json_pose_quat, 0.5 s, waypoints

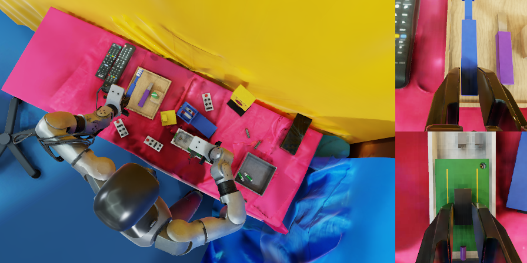R 257 -39 42, -8 45 -89, 99 15 -2, 15. L 235 317 56, 67 16 -72, 23 -97 0, 15. Camera 184 -74 1131, 11 8 -99, 62 -78 0
{"right": {"position": [0.257, -0.039, 0.042], "rotation": [0.182, -0.635, -0.736, -0.147], "gripper": 0.015}, "left": {"position": [0.235, 0.317, 0.056], "rotation": [0.042, -0.922, -0.109, -0.369], "gripper": 0.015}}

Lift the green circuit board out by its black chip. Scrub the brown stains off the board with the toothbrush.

{"right": {"position": [0.260, -0.037, 0.084], "rotation": [0.186, -0.637, -0.733, -0.149], "gripper": 0.000}, "left": {"position": [0.234, 0.315, 0.083], "rotation": [0.041, -0.923, -0.106, -0.368], "gripper": 0.000}}
